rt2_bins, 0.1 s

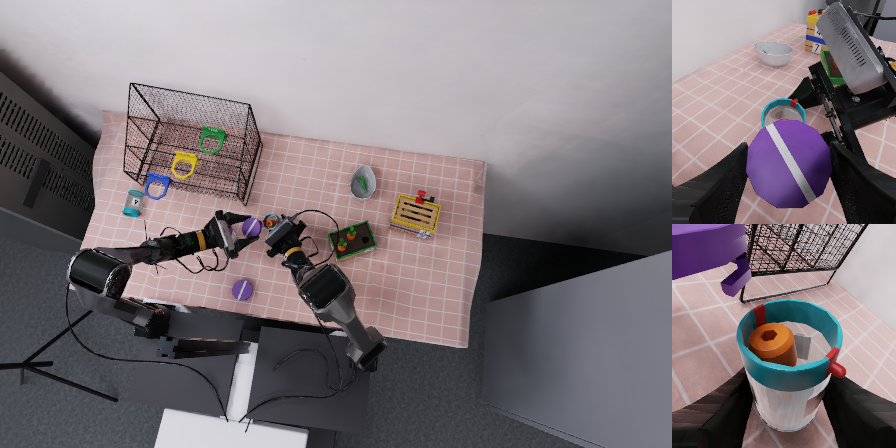R 324 7 51, 73 51 -46, 68 -64 36, 48. L 282 72 113, 47 -78 -40, -86 -52 0, 59. Camera -6 -209 1212, 29 4 -96, 14 -99 1

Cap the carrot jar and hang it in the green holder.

0 128 128 128 128 128 128 248 128 128 128 128 128 128 211
